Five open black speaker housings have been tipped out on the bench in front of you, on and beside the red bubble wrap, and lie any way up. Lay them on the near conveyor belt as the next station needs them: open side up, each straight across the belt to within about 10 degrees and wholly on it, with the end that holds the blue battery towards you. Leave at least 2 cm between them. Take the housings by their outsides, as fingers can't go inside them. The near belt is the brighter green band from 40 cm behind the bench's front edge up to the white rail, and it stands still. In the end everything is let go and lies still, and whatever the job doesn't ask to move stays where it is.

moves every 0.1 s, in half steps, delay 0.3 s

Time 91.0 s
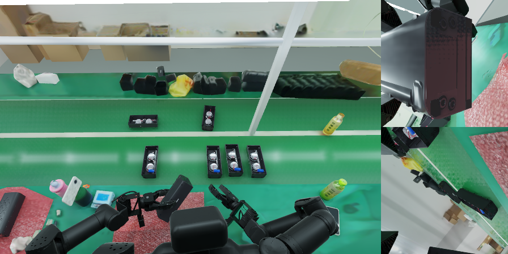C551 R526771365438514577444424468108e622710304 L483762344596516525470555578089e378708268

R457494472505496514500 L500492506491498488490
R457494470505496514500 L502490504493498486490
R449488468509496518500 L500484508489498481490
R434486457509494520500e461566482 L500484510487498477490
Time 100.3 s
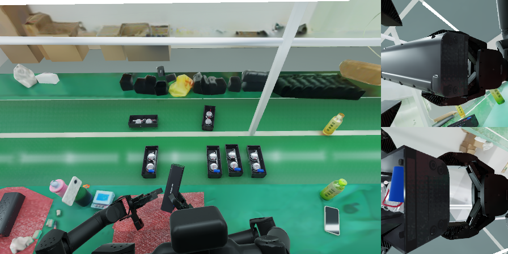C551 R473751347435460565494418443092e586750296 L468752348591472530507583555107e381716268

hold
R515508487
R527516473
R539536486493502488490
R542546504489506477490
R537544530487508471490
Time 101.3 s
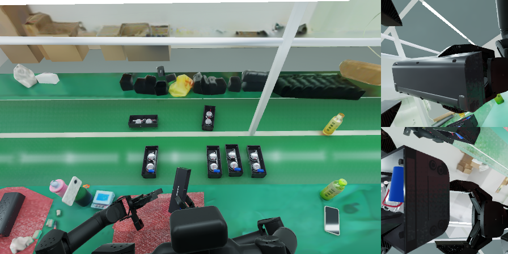C551 R482761349433477571478416451092e594746296 L468752348591472530507583555107e381716268

R517522561487506469490
R517524563487508467490
R517524563487508467490
R519520565487506469490
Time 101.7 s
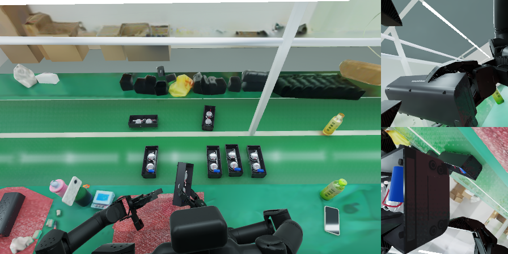C551 R486769360435501576455419463092e600739302 L468752348591472530507583555107e381716268

R519520565487506467490
R519518567487506467490
R517518565487506467490
R519518565489506467490
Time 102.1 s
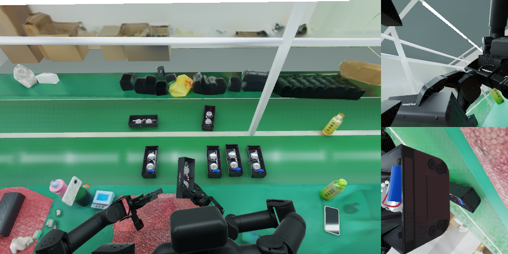C551 R489776372442525577435429474092e602731310 L468752348591472530507583555107e381716268

R517518567489506467490
R517518569487506467490
R517516569487506467490
R519516569487504467490
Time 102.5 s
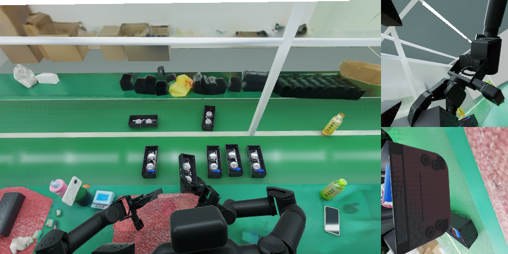C551 R493783384454546576418444484092e601724318 L468752348591472530507583555107e381716268

R517518569487504467490
R519516569487506467490
R519516569487504467490e438458545
R519524569487504467490e430462543
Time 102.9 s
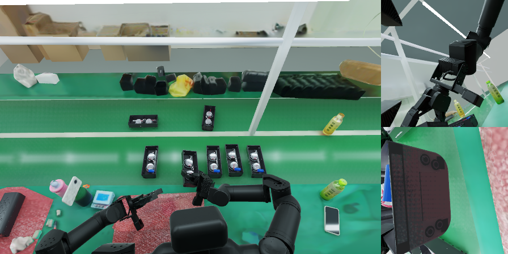C551 R496790395469564570407464492092e594717326 L468752348591472530507583555107e381716268

R523530569488504465490
R514518543493504480490
R511522531497504488490
R513538523495502488490
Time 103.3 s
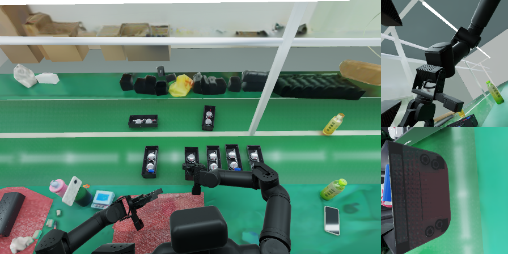C551 R500796408487577563401486497092e582711334 L468752348591472530507583555107e381716268

R513540521495502488490
R511528515496504490490
R508524506498502494490
R506524500
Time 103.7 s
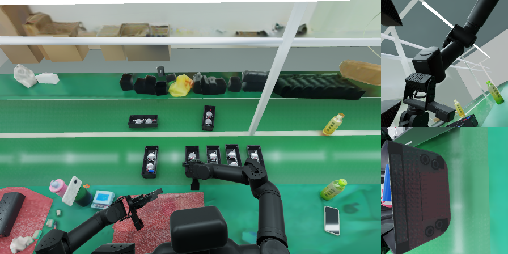C551 R501802414496580560400496498092e572710336 L468752348591472530507583555107e381716268

R510524500
R510520500
R510518500
R508516500
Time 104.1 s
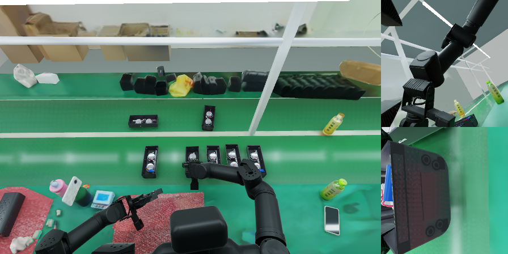C551 R501806415498581559400499498092e567712336 L468752348591472530507583555107e381716268

R508510500
R508510498
R508512498
R508514500
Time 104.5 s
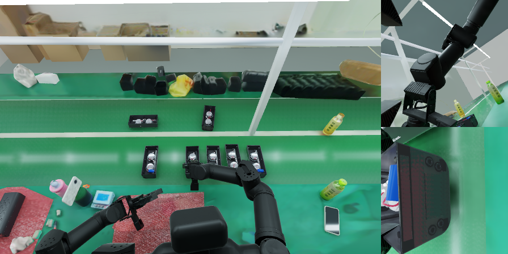C551 R501809415498581559400499498092e566713336 L468752348591472530507583555107e381716268

R508512500
R508508498
R508506498
R508504498
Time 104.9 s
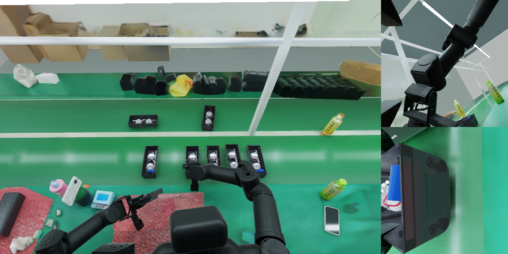C551 R501810415498581559400499498092e565714336 L468752348591472530507583555107e381716268

R508504500
R508504500
R508504498
R508504498
R506502500
R504502500
R504502500
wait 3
R502500500500500500517
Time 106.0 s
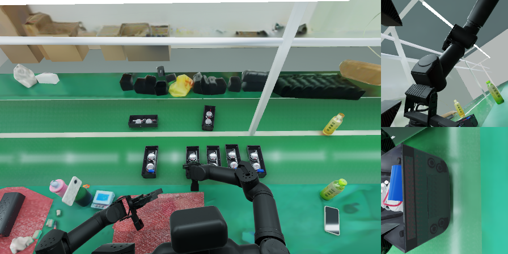C551 R502811415499581559400499499092e565714336 L468752348591472530507583555107e381716268

R502500500500500500517
R500500500500500502515
R494498498500500502508
R494500498
R494500498
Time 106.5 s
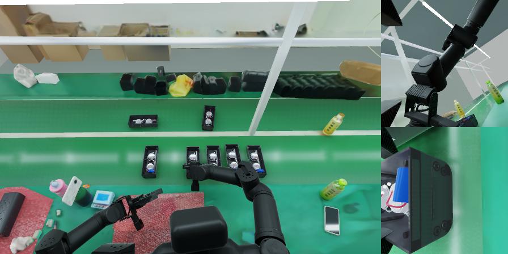C551 R503811415499581559400500499103e566714336 L468752348591472530507583555107e381716268

R494500498
hold
R498482496
R498466492
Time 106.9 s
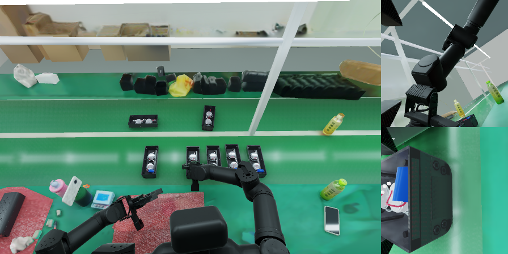C551 R503811415499581559400499499108e566714336 L468752348591472530507583555107e381716268

R502442492
R503428488
R501424488
R501428488
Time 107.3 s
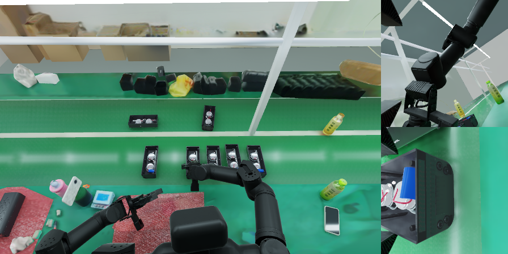C551 R502807413499581559400499499108e568712336 L468752348591472530507583555107e381716268

R500458494
R500484502
hold
hold
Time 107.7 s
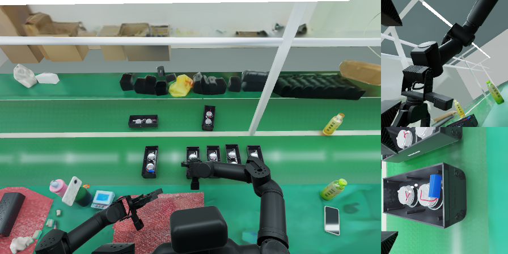C551 R502794410499581559400499499108e574707337 L468752348591472530507583555107e381716268

hold
hold
hold
hold
